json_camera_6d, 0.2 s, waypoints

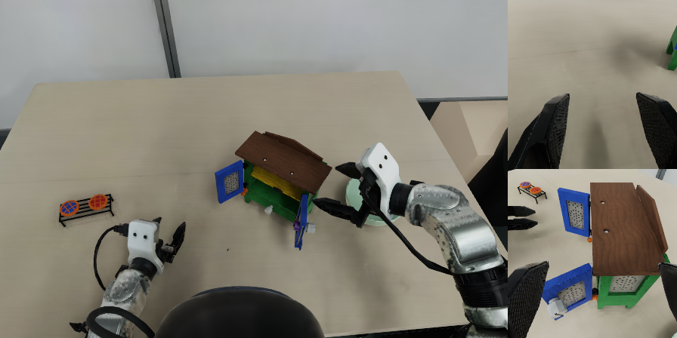R 130 29 569, -76 -17 63, 58 -62 53, 81. L -170 112 684, 24 -60 76, 97 15 -19, 50. Camera 671, 2 -63 -78
{"right": {"position": [0.130, 0.029, 0.569], "rotation": [-0.302, -0.762, -0.572, 0.575, -0.625, 0.528], "gripper": 0.081}, "left": {"position": [-0.170, 0.112, 0.684], "rotation": [0.001, -0.783, -0.622, 0.971, 0.150, -0.187], "gripper": 0.050}}

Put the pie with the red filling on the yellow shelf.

{"right": {"position": [0.130, 0.029, 0.569], "rotation": [-0.303, -0.761, -0.573, 0.574, -0.626, 0.528], "gripper": 0.082}, "left": {"position": [-0.215, 0.109, 0.688], "rotation": [-0.004, -0.801, -0.598, 0.994, 0.062, -0.088], "gripper": 0.051}}
